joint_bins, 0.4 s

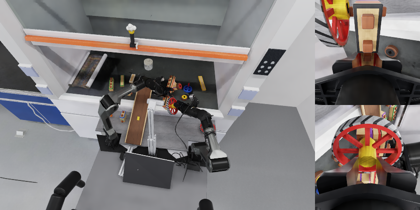R joints 18 46 -40 47 45 12, 191 -117 197, 53 70 -49, -3 59 81, 27. L joints -41 95 -87 -22 52 -30, 286 -47 173, 24 -60 -76, 14 80 -58, 31. Camera -461 -101 1108, 57 10 -82, 17 -98 1

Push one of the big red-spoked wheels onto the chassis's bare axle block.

126 129 127 129 129 126 36 128 128 129 128 127 129 46
